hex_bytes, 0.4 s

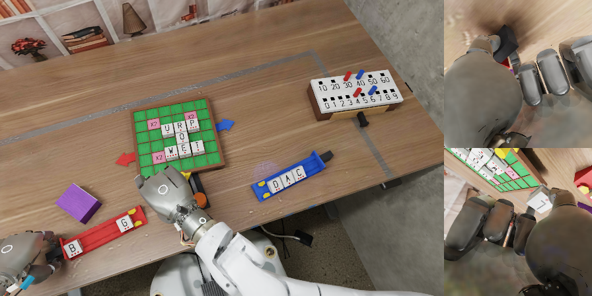R -162 683 220, -22 88 41, 39 47 -79, 30, tips -62 -144 230, -60 -183 231, -30 -138 133, -6 -138 135, 8 -150 123. L -394 761 88, 0 100 0, -48 0 88, 15, tips -60 153 217, -62 179 220, -35 150 122, -17 156 123, 5 158 114. Camera 783, 0 90 44, 100 0 0

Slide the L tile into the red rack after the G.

74794D8CC85E7F77D8C37800800800800800800800800800800800800800800800800800800800800800E39800800800800800800800800800800800800800800800
